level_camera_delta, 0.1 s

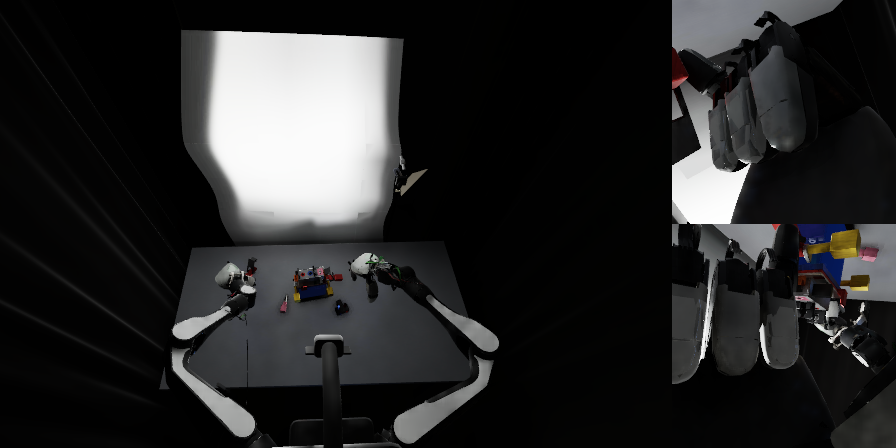R 129 1041 518, -30 89 -34, 51 -15 -85, 90, tips 24 135 75, 29 18 84, 25 75 10, 40 75 -2, 55 74 -17. L -343 1141 601, 45 56 70, -85 3 53, 23, tips 35 -98 69, 35 -48 71, 16 -73 11, 30 -72 -4, 44 -72 -18. Camera 1192, 2 79 62, 100 -3 0

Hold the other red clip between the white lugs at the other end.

R494471501509496495505t500500500i500501500m500500500 L513490493501511500477r500500500
